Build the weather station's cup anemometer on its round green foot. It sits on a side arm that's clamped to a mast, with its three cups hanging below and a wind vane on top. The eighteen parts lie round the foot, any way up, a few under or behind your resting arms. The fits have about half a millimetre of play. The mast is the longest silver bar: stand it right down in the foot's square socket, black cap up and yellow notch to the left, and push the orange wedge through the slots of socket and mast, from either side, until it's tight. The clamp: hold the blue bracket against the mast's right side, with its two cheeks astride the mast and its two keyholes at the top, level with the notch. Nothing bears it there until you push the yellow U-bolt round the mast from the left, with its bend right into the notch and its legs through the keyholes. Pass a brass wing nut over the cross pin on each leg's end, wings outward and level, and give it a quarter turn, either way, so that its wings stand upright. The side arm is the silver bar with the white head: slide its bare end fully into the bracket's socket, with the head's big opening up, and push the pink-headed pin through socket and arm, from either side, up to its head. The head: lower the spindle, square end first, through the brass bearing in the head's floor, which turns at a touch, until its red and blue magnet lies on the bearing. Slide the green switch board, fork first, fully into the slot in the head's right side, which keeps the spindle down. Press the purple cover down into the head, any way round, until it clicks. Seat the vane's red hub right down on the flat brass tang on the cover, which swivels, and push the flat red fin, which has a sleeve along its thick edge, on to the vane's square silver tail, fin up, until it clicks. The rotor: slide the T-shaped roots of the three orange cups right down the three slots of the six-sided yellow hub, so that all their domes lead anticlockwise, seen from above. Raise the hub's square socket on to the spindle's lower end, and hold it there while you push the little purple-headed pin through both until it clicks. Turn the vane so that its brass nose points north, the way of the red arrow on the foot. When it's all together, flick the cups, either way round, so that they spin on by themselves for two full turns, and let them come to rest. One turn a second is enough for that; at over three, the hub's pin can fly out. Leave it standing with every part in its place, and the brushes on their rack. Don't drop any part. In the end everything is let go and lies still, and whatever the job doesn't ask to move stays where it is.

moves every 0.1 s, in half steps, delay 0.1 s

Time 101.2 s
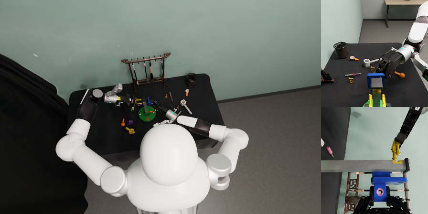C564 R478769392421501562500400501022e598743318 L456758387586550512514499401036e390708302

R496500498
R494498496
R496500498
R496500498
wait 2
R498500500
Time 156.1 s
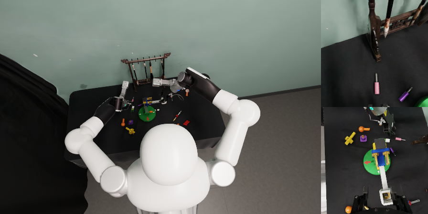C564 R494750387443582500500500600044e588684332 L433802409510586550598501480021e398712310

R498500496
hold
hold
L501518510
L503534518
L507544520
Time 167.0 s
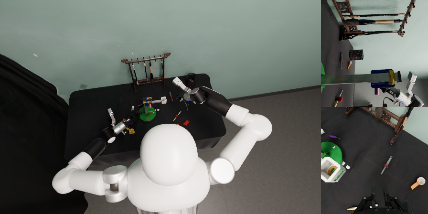C564 R524775405461579547574497567016e608704324 L462770372577501563502400500021e381731267

R495614518500552502500 L497500490
R483612515498546502500 L504498494e503512492
R473608512498542502500 L504498494e505512490
R471584508500530502500 L506500494
R472562500500520500500e453554511 L508500495
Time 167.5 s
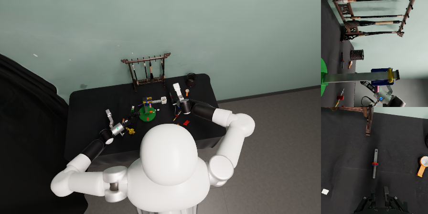C564 R522801410483578561596498529016e597719330 L460770370577502563502400500021e381730265

R488530501500510500500e478534502 L504496500
R492512497
hold
hold
hold
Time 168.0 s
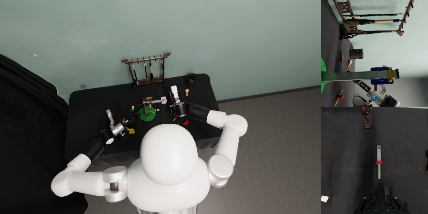C564 R520806410487578561597498523016e592725331 L460770370578501563502400500021e381730265

hold
hold
R499516514498502502500
R496530526
R495530520
R495526514
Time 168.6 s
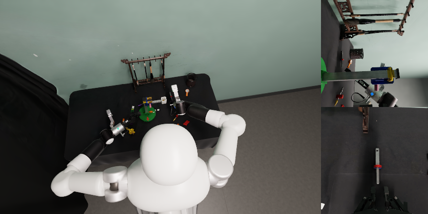C564 R520809414487578561598500522016e589726332 L460770370578501563502400500021e381730265

R495524512
R495522510
R493518508
R495516508
R496516506
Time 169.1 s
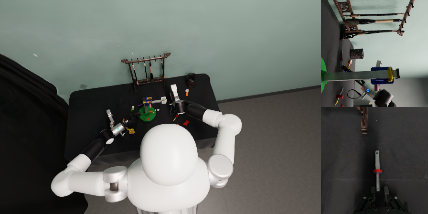C564 R519814418487578561598500522016e585728333 L460770370578501563502400500021e381730265

R496516506
R496514506
R496512504
R496508500500500500483
R496504496500500500483
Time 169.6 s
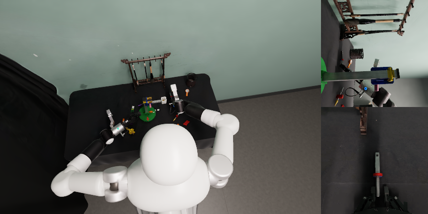C564 R519816419487578561598500521012e583729333 L460770370578501563502400500021e381730265

R498502498500500500492
R496502498500500500494
R496502498500500500494
R498502498498500500494
hold
hold
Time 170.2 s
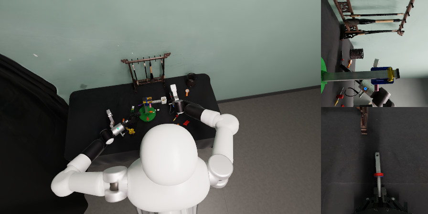C564 R518817419487578561598500521007e583729333 L460770370578502563502400500021e381730265

hold
hold
R501478492
R503454488
R510424495504492494494
R518408499507484488494
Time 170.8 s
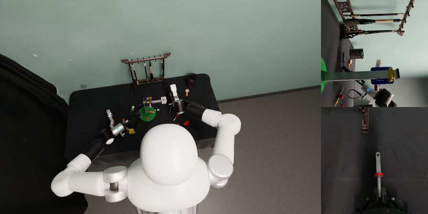C564 R519812417487579560597498523007e585727333 L460770370578502563502400500021e381730265

R523410512508472476494
R524418524510460467494
R518422525511456463494
R517426521511458463494e506450502
R511428517511458463494e504452502
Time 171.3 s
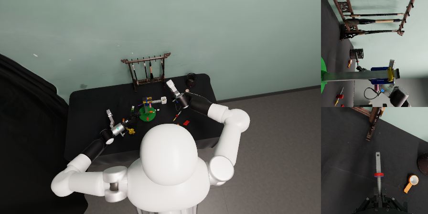C564 R524794419489579560581472551007e590713334 L460770370578502563502400500021e381730265

R507432513510458465494
R505432510510458465494
R503434508511458463494
R498434506511456463494
R496436502511456463494
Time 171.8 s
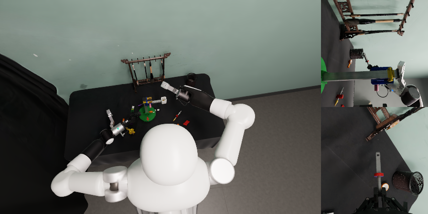C564 R526779421492578562542446573007e590699334 L460770370578502563502400500021e381730265

R494436500511456463494
R490438497511456463494
R488440495511456463494
R487444491511456461494
R485446487511456461494
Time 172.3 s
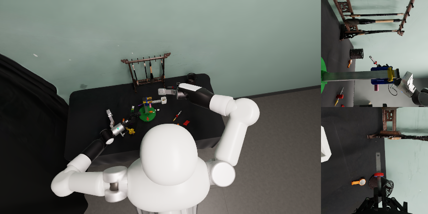C564 R525766419493576565491435575007e585681332 L460770370578502563502400500021e381730265

R481448485509454462494e493460483
R479450483509454462494e499470484
R477454478508458464494
R474454476509456462494
R472454474509456460494e493468481
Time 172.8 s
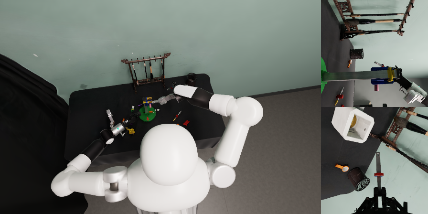C564 R520755415492573567442442557007e581669327 L460770370578502563502400500021e381730265

R472456472511456461494e501480486
R464462467508456464494
R462462465508456464494
R462462465509456462494e493476483
R463466461509456460494e497486488
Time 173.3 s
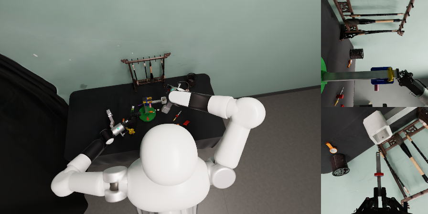C564 R512745407490571569409466522007e578661323 L460770370578502563502400500021e381730265

R455470457506456464494
R453476455506460466494
R455478457508464470494
R468496470505476482494e498506506
R481510483503488492494e509522519
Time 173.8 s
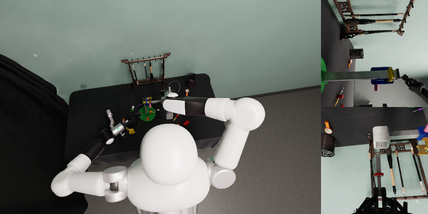C564 R503740398488570570401495488007e574656319 L460770370578502563502400500021e381730265

R493516489
R496506494
hold
hold
R498504498502500500494
R496508498504500502494
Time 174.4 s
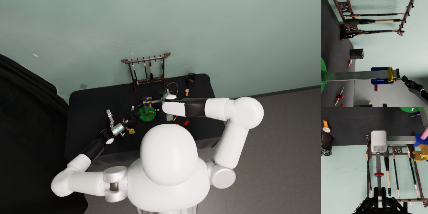C564 R501742396487570570401497485007e575659321 L460770370578502563502400500021e381730265

R498508496
R500506496e506508506
Re506508504
hold
hold
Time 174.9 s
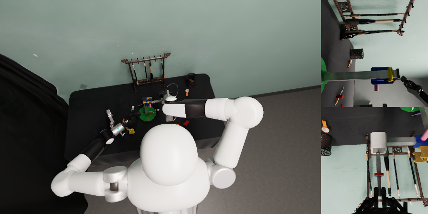C564 R501743396486569571401496485007e576660322 L460770370578502563502400500021e381730265

R498510500
R498518500
R498522498
R498516498e505518514
R498514498e509522515
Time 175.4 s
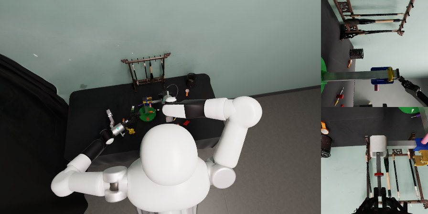C564 R501746396486569571401496485007e575662324 L460770370578502563502400500021e381730265

R498516498
R500516500
R500516500
R500514500
R498510498
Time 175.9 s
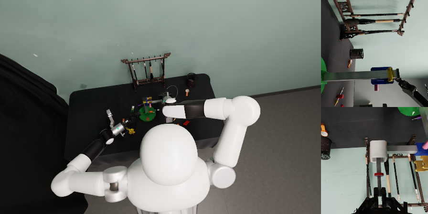C564 R501749396486569571401496485007e576665326 L460770370578502563502400500021e381730265

R498504498e506512506
Re506510506
hold
hold
hold
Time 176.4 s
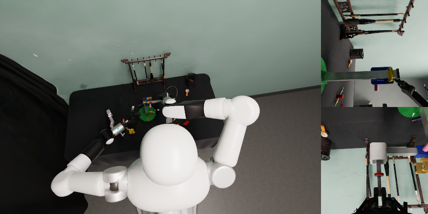C564 R501750396486569571401496485007e576666327 L460770370578502563502400500021e381730265

R500506500
R502510500
R502512500
R502512500
R500510500
R500510500e505516508
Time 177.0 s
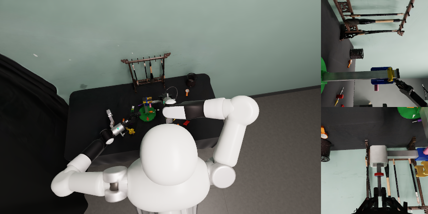C564 R501752396486569571401496485006e576667327 L460770370578502563502400500021e381730265

R500508500e507516509
R500504500
hold
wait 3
R500508500
R500514500
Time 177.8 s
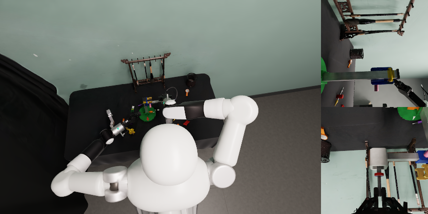C564 R501753395486569571401496484006e577669329 L460770370578502563502400500021e381730265

R500520500
R500522500
R500524498
R500522500
R500522500e503522512
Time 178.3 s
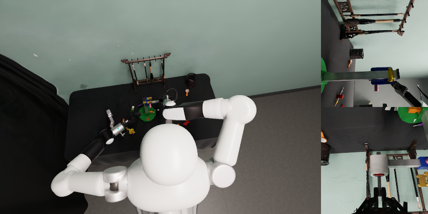C564 R501757395486569571401496485006e576671330 L460770370578502563502400500021e381730265

R500520500e505524512
R500514498
R500512500
R500512502
R500514500
